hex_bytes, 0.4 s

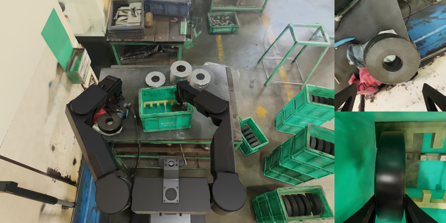R 105 1087 715, 9 100 -2, -99 8 -10, 35. L -315 1032 623, -19 97 -15, -37 -21 -91, 84. Camera 1245, 0 86 51, 100 0 0

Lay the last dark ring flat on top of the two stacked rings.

8067F480079F7DE7F5A8F80080080080080080027A
